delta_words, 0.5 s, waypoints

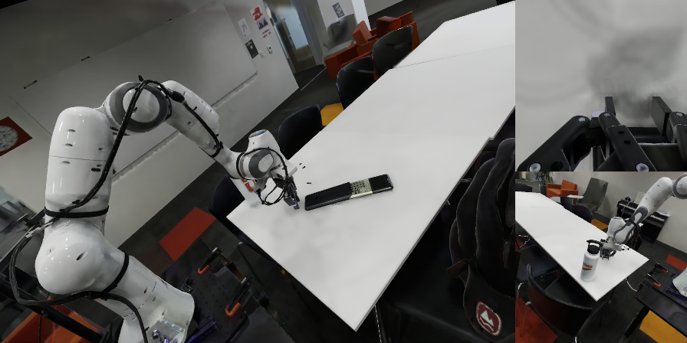R -142 595 746, -2 100 -2, 21 2 98, 37. Camera 615, -24 44 86, 88 48 0

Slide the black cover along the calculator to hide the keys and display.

R right 5 down 3 away 4 tipaway 1 tipright 1 open 1
